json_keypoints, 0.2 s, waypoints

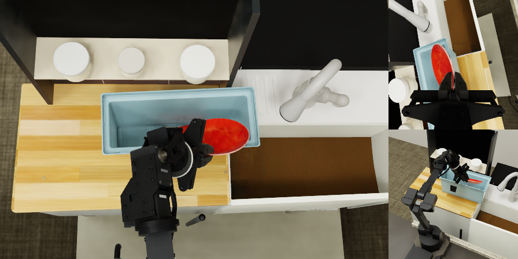R 267 -51 200, 23 -43 -87, -92 19 -33, 5. Camera 147 9 850, 23 -7 -97, -2 -100 7
{"arm": {"points": [239.4, 0.9, 304.5, 278.3, -53.4, 204.1, 255.0, -48.6, 195.6]}}

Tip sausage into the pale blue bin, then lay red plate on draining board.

{"arm": {"points": [222.8, -41.8, 294.3, 269.4, -109.0, 205.9, 252.4, -105.0, 196.2]}}
